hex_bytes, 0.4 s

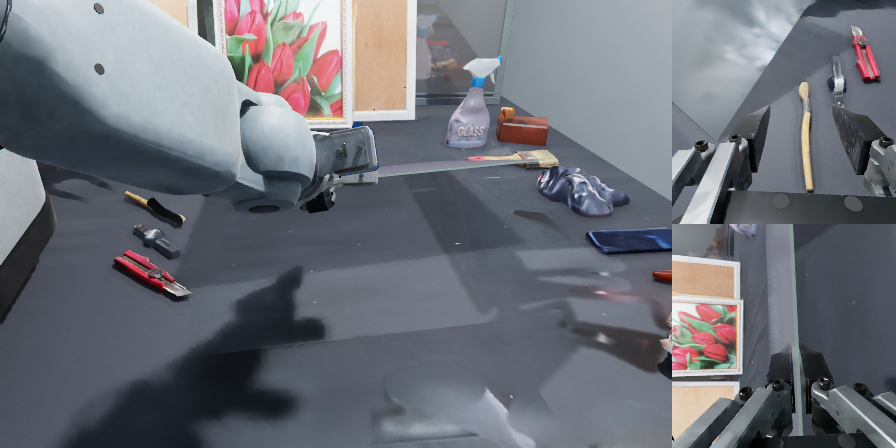R -9 312 686, 19 48 86, 12 85 -51, 6. L -368 311 917, 62 59 -52, -64 1 -77, 50. Camera 460, 0 49 87, 100 0 0

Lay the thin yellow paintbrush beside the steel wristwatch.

7B7AC98C18188017EDFFF7FC8088007FE8007FE7FB
